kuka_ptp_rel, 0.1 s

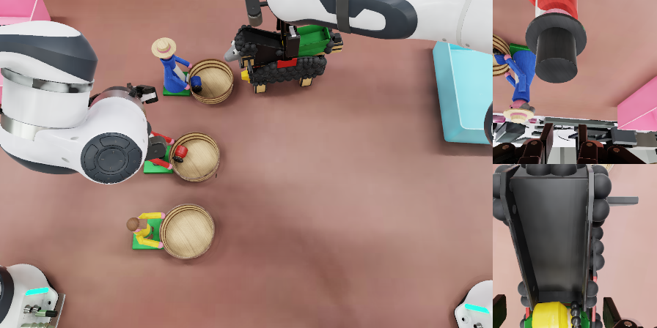R joints 28 49 15 -64 -11 112 -57, 598 -57 158, -1 0 -100, 98 19 -1, 88. L joints -56 -14 4 -151 68 128 63, 399 280 250, 69 29 -66, -33 94 8, 25. Camera -4 -1 896, 36 3 -93, 3 -100 -2

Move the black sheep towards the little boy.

R: PTP_REL {A1 -0.02, A2 0.12, A3 -0.03, A4 -0.25, A5 -0.03, A6 0.37, A7 0.02}
L: GRIP(23.8)
